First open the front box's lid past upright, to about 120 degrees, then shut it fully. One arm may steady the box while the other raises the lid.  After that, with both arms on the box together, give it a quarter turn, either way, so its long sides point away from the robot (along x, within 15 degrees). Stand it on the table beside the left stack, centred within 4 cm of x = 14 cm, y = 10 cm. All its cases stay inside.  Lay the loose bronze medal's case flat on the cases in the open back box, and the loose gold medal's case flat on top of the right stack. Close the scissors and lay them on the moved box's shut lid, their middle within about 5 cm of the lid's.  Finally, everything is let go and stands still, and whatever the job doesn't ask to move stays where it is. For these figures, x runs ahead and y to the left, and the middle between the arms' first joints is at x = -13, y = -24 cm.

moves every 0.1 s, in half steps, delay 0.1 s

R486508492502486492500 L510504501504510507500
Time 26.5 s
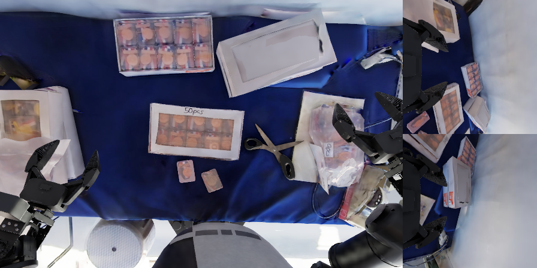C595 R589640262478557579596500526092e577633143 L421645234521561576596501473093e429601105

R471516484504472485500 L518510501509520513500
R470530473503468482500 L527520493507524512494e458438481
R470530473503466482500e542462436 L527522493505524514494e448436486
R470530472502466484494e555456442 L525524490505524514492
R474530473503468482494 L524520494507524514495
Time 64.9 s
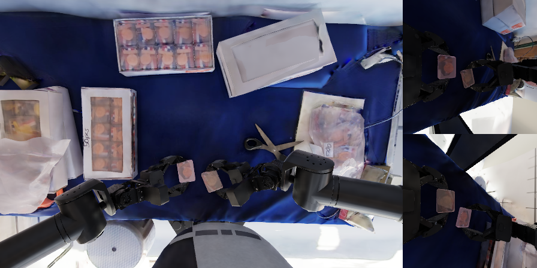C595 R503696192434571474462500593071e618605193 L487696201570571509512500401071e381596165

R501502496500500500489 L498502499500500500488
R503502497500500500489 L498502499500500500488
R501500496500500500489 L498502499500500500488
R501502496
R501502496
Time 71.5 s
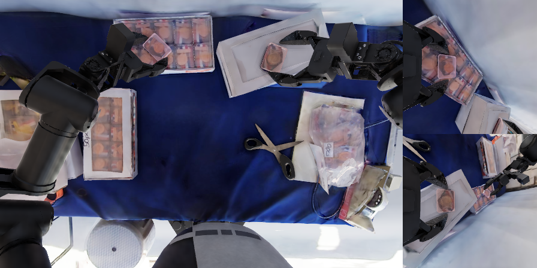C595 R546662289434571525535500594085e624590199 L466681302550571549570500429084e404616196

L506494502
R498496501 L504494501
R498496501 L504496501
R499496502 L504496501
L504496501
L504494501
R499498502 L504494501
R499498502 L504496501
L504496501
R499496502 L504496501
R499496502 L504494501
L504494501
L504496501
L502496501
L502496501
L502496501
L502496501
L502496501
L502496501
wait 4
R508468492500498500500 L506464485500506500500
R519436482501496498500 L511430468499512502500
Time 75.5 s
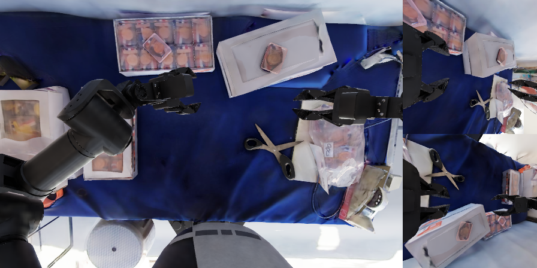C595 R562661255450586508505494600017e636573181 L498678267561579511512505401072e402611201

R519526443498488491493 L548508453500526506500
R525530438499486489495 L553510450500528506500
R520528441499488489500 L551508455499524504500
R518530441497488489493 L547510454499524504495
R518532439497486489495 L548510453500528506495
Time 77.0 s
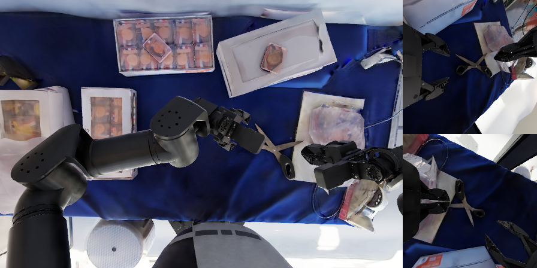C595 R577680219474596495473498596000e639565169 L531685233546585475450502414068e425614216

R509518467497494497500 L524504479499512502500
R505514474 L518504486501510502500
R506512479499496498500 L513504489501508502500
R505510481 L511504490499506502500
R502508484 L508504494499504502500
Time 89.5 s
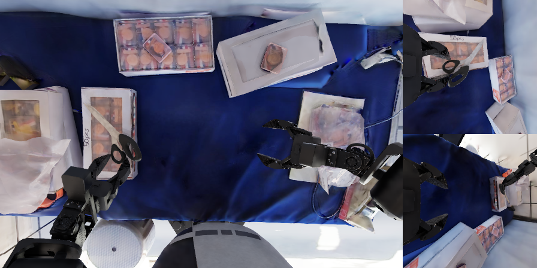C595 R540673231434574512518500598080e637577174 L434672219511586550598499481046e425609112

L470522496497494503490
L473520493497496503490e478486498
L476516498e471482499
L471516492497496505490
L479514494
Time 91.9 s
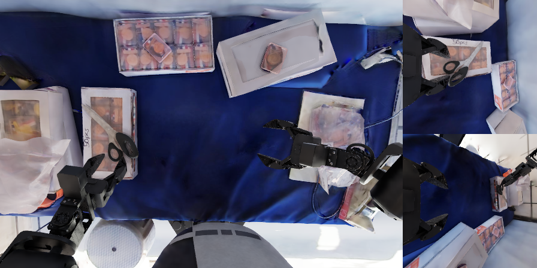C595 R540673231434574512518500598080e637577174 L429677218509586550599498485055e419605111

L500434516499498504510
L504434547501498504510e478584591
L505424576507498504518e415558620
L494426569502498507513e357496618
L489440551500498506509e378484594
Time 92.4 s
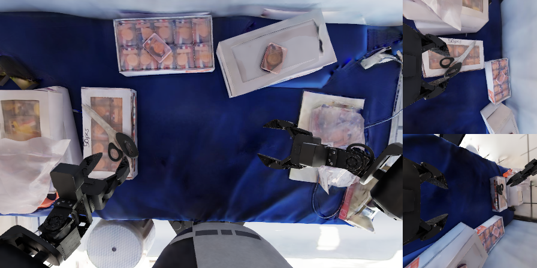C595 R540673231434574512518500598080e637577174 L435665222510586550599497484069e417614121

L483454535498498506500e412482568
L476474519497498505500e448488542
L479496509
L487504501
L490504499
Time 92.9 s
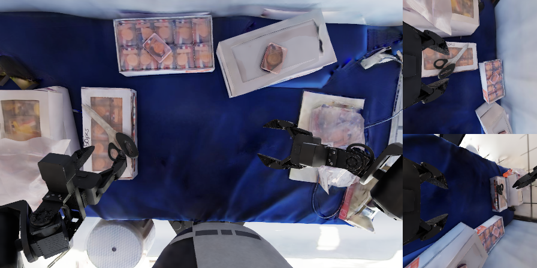C595 R540673231434574512518500598080e637577174 L434658228509586550599498485075e404612132

L490504499
L489504501
L489504501
L492502500
L492502500
L492502500
L494502500
L494502500
L494502500
L494502500
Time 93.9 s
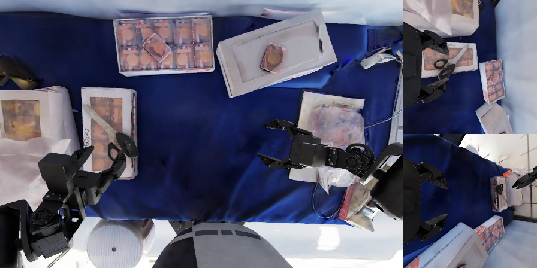C595 R540673231434574512518500598080e637577174 L433658228508587549599499485075e403612132

L494502500
L494502500
L496502499
hold
hold
hold
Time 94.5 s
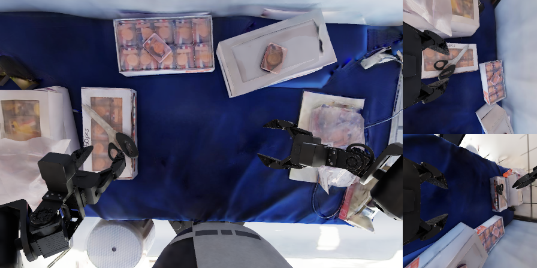C595 R540673231434574512518500598080e637577174 L433658228508587549599500485075e403612132

hold
hold
hold
hold
hold
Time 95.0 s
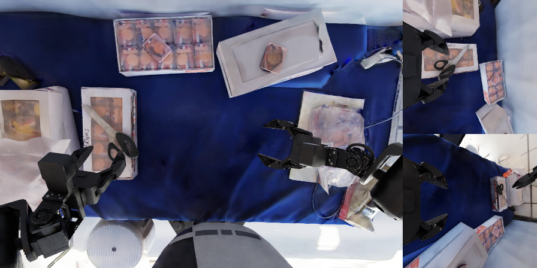C595 R540673231434574512518500598080e637577174 L433658228508587549599500485075e403612132

hold
hold
hold
hold
hold
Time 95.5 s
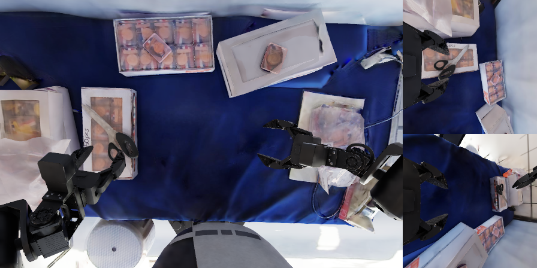C595 R540673231434574512518500598080e637577174 L433658228508587549599500485075e403612132

done
